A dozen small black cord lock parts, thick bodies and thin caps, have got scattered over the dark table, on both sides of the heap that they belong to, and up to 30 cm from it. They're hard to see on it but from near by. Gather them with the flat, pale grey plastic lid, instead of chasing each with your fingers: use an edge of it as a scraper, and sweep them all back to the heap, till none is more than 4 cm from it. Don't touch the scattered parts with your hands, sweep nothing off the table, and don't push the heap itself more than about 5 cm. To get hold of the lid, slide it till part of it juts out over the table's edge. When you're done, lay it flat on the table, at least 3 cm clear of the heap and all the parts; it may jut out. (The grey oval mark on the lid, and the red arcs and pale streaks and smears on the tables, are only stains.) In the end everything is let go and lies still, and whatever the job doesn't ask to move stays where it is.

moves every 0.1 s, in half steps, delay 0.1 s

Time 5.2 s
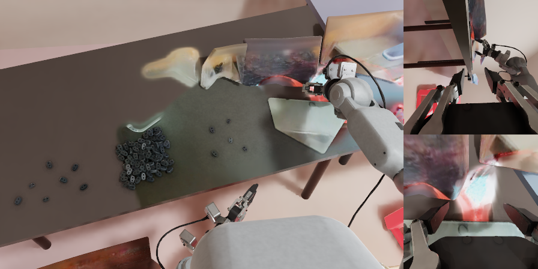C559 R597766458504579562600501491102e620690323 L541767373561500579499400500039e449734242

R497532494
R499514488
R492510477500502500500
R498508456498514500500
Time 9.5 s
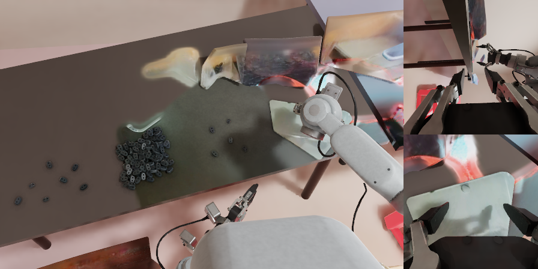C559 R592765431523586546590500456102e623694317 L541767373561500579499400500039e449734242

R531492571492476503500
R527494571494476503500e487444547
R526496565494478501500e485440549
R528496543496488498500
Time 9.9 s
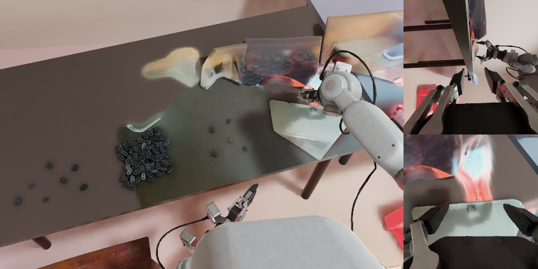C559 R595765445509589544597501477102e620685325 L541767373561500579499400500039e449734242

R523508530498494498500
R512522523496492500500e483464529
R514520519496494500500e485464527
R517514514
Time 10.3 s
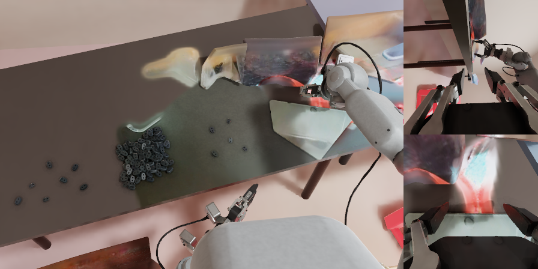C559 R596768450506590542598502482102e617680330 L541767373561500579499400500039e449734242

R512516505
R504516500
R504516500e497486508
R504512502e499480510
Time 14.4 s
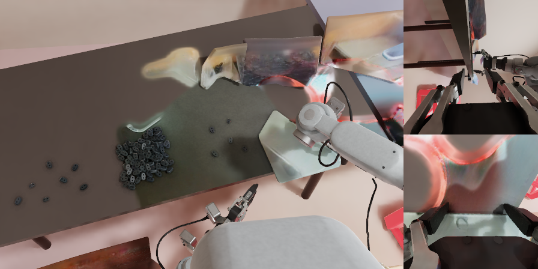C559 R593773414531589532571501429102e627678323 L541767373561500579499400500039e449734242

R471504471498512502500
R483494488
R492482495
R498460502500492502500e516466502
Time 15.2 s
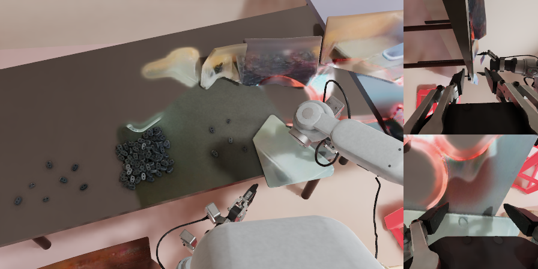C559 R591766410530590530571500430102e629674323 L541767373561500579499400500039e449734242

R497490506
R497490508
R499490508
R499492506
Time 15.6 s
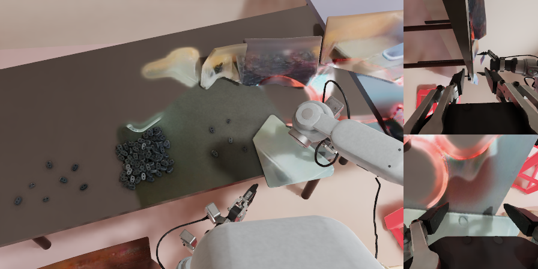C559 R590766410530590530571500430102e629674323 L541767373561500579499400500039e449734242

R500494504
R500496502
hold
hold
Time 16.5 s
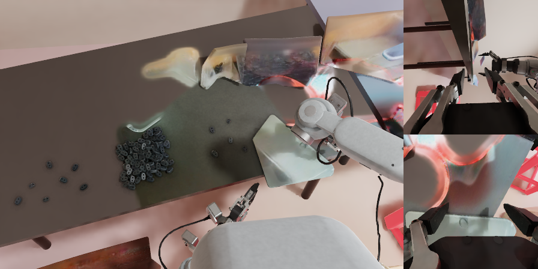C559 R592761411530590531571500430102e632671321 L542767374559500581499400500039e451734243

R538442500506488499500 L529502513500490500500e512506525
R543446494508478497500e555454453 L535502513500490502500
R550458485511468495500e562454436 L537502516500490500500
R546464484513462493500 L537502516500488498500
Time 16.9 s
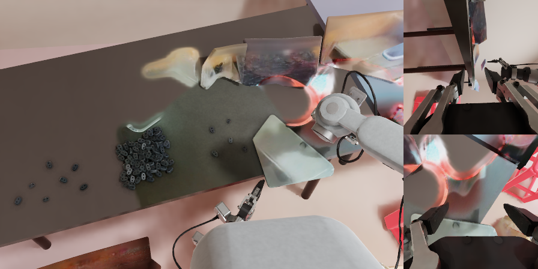C559 R600751411528588538578502438102e639665315 L547767377553500585500400500039e455735246

R548474477511462493500 L532504517500488500500e527506531
R544478478511462495500 L535504515500488500500e520504538
R526488484506478497500 L525500508
R524492484504482496500 L525502506500496500500
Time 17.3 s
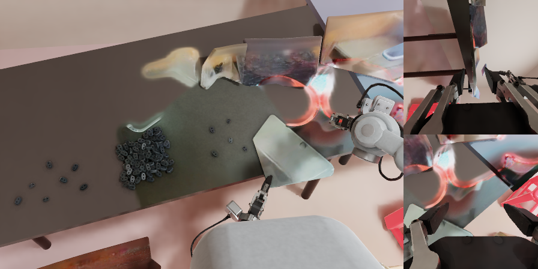C559 R612745408521583552591503460102e651658298 L553768380546500589499400500039e462736251

R515488489506476497500 L519504512500492500500
R536488485506480497500 L523500510500492500500e511500533
R515496489502488498500 L514500505e490500537
R511498491502490498500 L510498501
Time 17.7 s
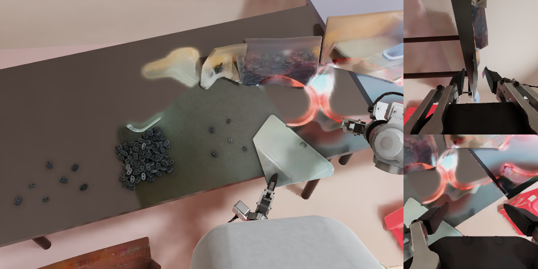C559 R616742406515580558596502472102e654656289 L556768382541500591499400501039e465736254

R509496493504486498500
R517498490502488498500
R513500489500490498500 Le484498521
R511500491502490498500 Le480498524
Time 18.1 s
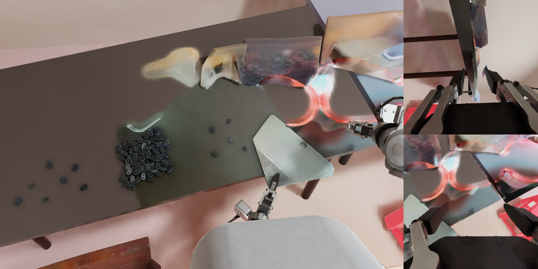C559 R618741406511578562598501481102e656654284 L556768382541500591499400501039e463736257

R513498493502490498500 L504498498
R513502491500490498500
R507502493
R505504494
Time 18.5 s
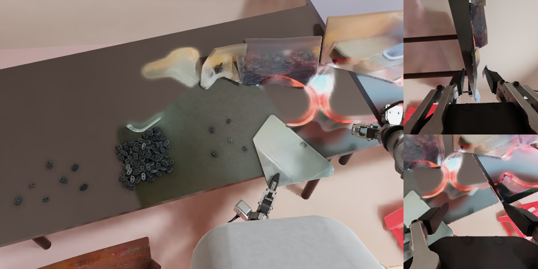C559 R620739405508577564599500487102e657653280 L557768382542500591500400500039e461736259

R498506498 Le489498515
R498506498 Le489498513
R498506498
R498504498
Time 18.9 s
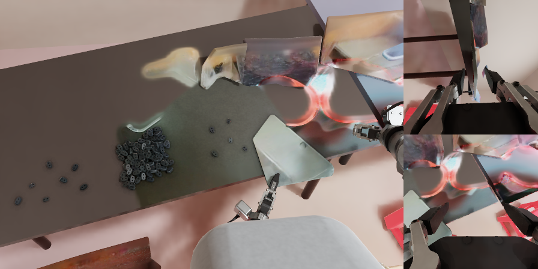C559 R620740405508577563599500487102e657653280 L557768382541500591500400500039e460736260

hold
hold
hold
hold
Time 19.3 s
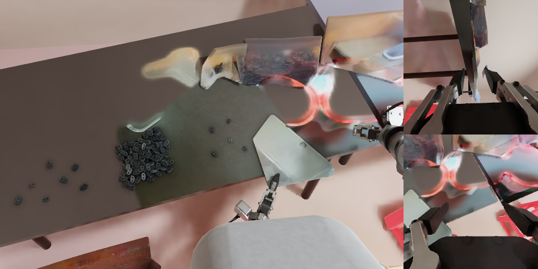C559 R620740405508577563599500487102e657653280 L557768382541500591500400500039e460736260

hold
hold
L500500500500500500462
L500500500500500500462
L500500500500500500473
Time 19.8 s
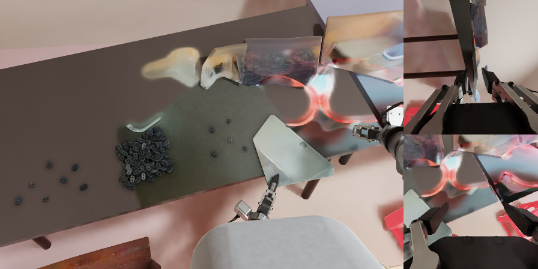C559 R620740405508577563599500487102e657653280 L556768382541500591500400500009e460736260

L500500500500500500492
hold
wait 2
L500494500
L500486500
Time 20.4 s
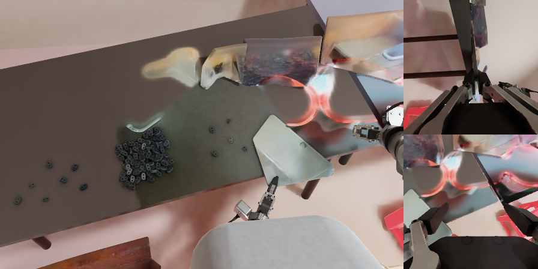C559 R620740405508577563599500487102e657653280 L556768382541500591500400500005e460736260

L500468500
L502450500
L504434500
L504428500
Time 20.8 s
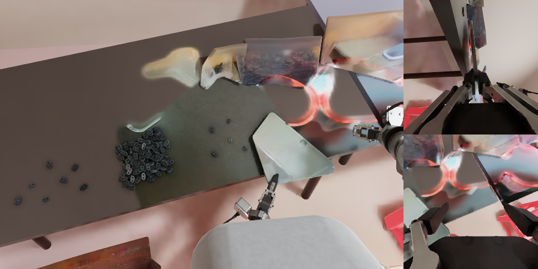C559 R620740405508577563599500487102e657653280 L556761382541501591500400501005e457735260

L504450500
L504476500
hold
hold
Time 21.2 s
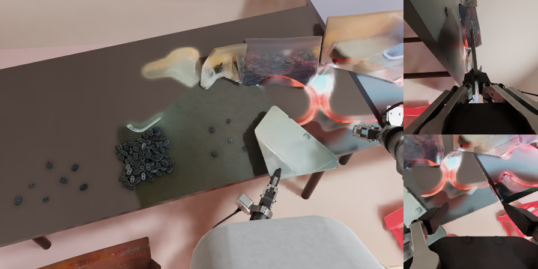C559 R620740405508577563599500487102e657653280 L556756382541500591500400500005e454735261

hold
L492492503498502502496
L482486504497504506496
L465468513495510514496
L454456516490512519496
L446440523492514519496
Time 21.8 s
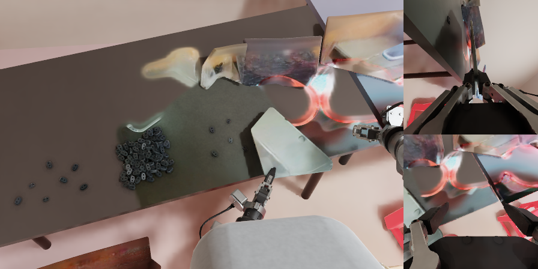C559 R620740405508577563599500487102e657653280 L549754384545511589510401507005e445732264

L452436521492514519496e425470525
L447440525490514521496e433468528
L447438527490514519496
L445438531492514521496
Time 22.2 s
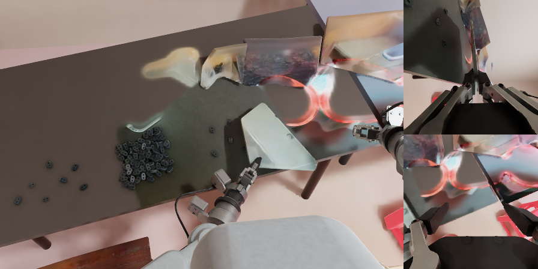C559 R620740405508577563599500487102e657653280 L539746388552527581526405515005e430726271

L447440533492514523496
L448440535490516525496
L450442537490516525496
L450440543490514525496
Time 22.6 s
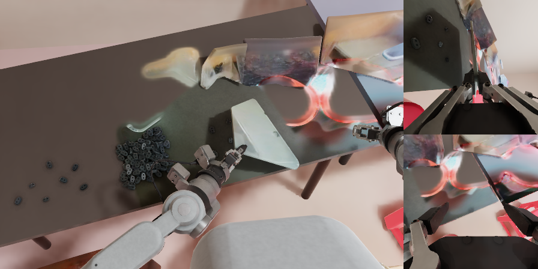C559 R620740405508577563599500487102e657653280 L529738393554544572545413520005e419716282

L450444543487516527496
L449448547489516529496
L449458553489516529496e499452572
L468474537492510517496e506474545
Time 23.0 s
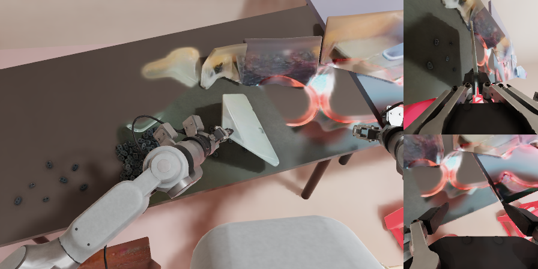C559 R620740405508577563599500487102e657653280 L519731400551563559565427522005e416707294

L479498530495504512496
L485526515493506511496
L487524513495506510496
L491522507
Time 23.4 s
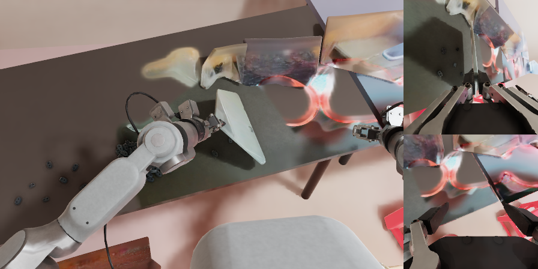C559 R620740405508577563599500487102e657653280 L515732404548568555571433522005e416703299

L500522502
L502524498
L500522498
L500518498
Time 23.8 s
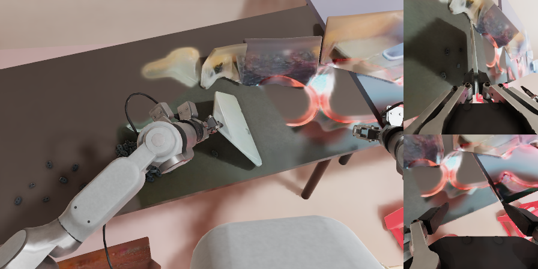C559 R620740405508577563599500487102e657653280 L515736404548568555571433521005e416704299

L500518498
L500516500
L500516500
L500510500
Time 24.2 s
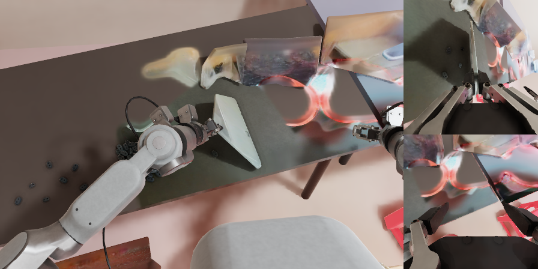C559 R620740405508577563599500487102e657653280 L515739404548568555571433521005e416704298

L500506498
L500506498
L500506498
L500506498
L500506498
L500506498
L498506498
L498504498
L498504498
L498504498
L498504498
L500504498
L500504498
L494504495
L490506495
L467502489498500504496
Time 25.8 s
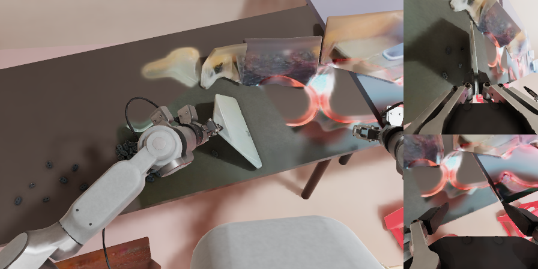C559 R620740405508577563599500487102e657653280 L515739404549568555571432521005e415704297

L445500483497500508496
L428496479497498510496
L422494478497498512496
L424494479497498512496
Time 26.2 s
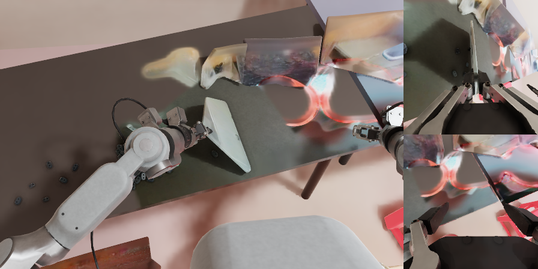C559 R620740405508577563599500487102e657653280 L504738400546571553574436522005e409701293

L424494479497498512496
L422494478497498512496e467482469
L424494479497498512496e469482469
L428494479497498512496
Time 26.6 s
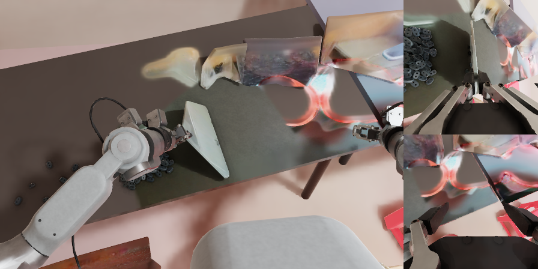C559 R620740405508577563599500487102e657653280 L491737396541575552578442523005e402696287

L426494479497498512496
L424494479497498512496
L424494479497500512496
L428496479497500512496
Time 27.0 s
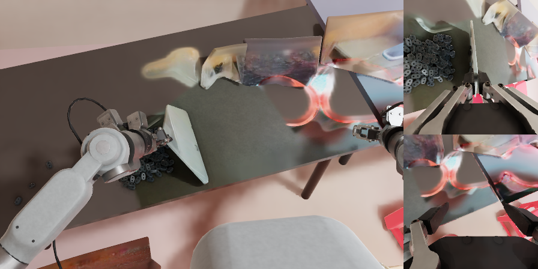C559 R620740405508577563599500487102e657653280 L477735392536579550582447524005e396691282

L429496481497498512496
L441496482497498510496
L451494485499498508496
L476484494499498506496e486472497
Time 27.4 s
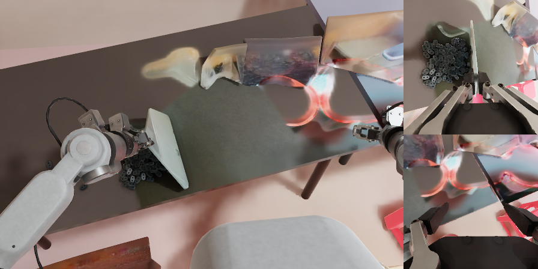C559 R620740405508577563599500487102e657653280 L468734389531581549584452525005e392686278

L498472500e493476513
L510446505
L511424507
L495418508504502504496
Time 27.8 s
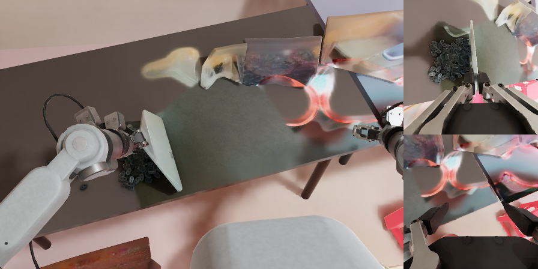C559 R620740405508577563599500487102e657653280 L466728387528583547585455528005e390681279

L478428504503502510496
L454446498500502518496
L440460492498502522496e484452500
L438470492498502522496e482448498
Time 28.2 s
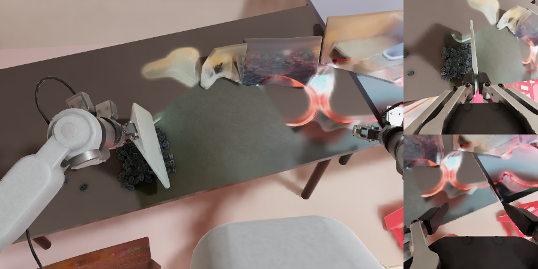C559 R620740405508577563599500487102e657653280 L457721385519588544590467527005e389676281

L434474492498500524496
L435476488498500524496
L439476488498502522496
L439480488498502524496e486454495
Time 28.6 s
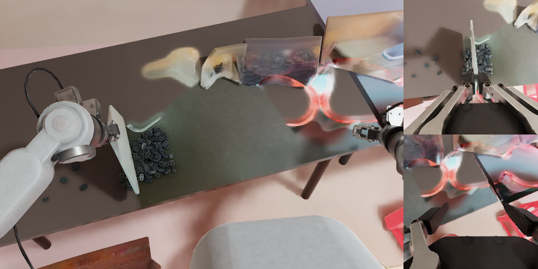C559 R620740405508577563599500487102e657653280 L443718382503591540595485528005e386669280

L437482488496502526496e488450495
L437484486496502526496
L437486488498502524496
L435490488498502526496
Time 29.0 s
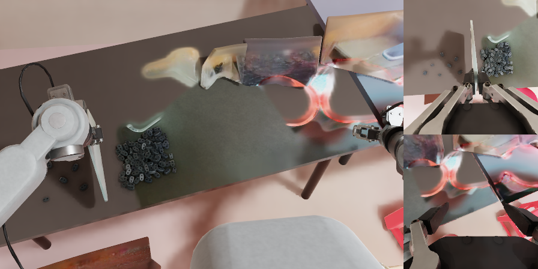C559 R620740405508577563599500487102e657653280 L429718378486592536596504527005e385662279

L437490486496502524496e493468491
L441492486496502524496e491458491
L433494487496500526496
L437498486496502524496
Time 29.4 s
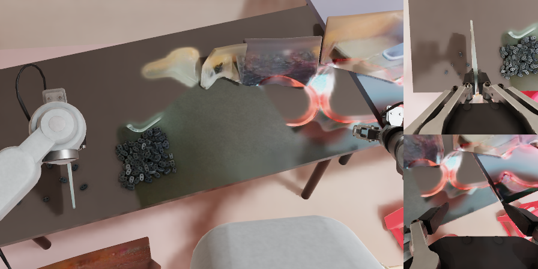C559 R620740405508577563599500487102e657653280 L415719375470590531594523525005e383656277

L435500486496502524496
L433500486496502526496
L439502486496502524496
L439504486498500522496
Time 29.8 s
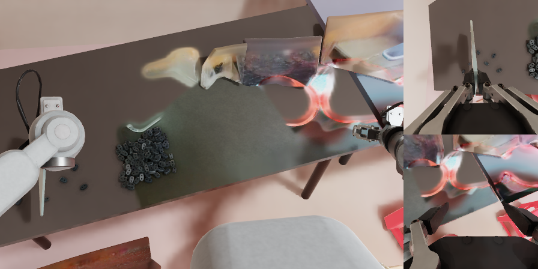C559 R620740405508577563599500487102e657653280 L401721371454585528589540522005e383647275

L439506486498500522496
L441512484496502522496e500472496
L443516486496502522496e500476498
L461528492497500514496
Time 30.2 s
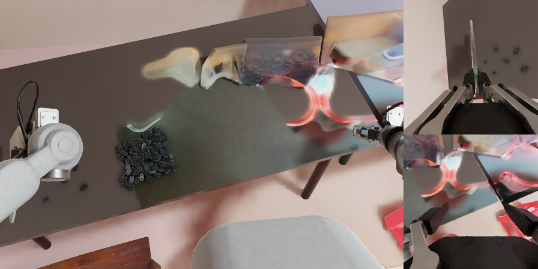C559 R620740405508577563599500487102e657653280 L389723368443578526582554520005e382644275

L484538496499500506496
L496538502
L502520502e505482515
L506514505e506474519
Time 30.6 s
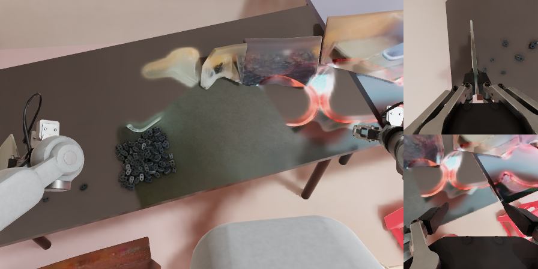C559 R620740405508577563599500487102e657653280 L385731366438575524579558519005e383643276

L505508511
L505514509
L507510509
L507510507e510474521
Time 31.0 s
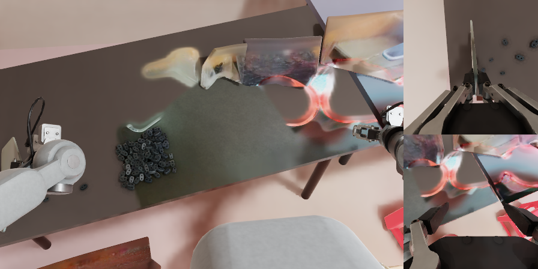C559 R620740405508577563599500487102e657653280 L384734366438575524579559520005e384640279

L507510509e512468525
L503504508
L505506509
L509502509
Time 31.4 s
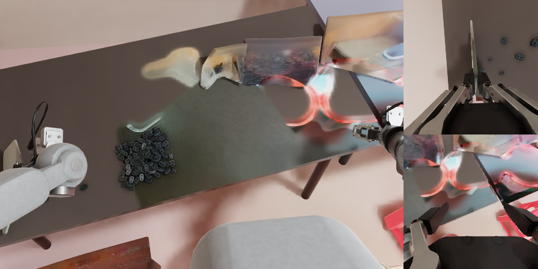C559 R620740405508577563599500487102e657653280 L384737366438575524578559520005e385637282

L510500505e505488511
L510498505e505488509
L510498505
L510498505
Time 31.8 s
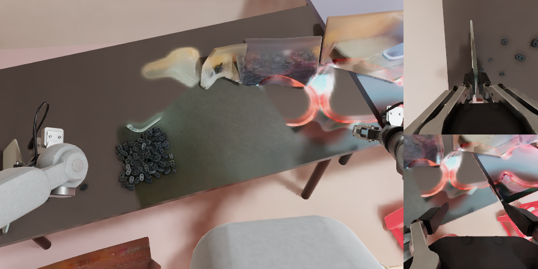C559 R620740405508577563599500487102e657653280 L384738366438574524578559520005e386635283

L510498505
L510500503
L508500503
L506500503
hold
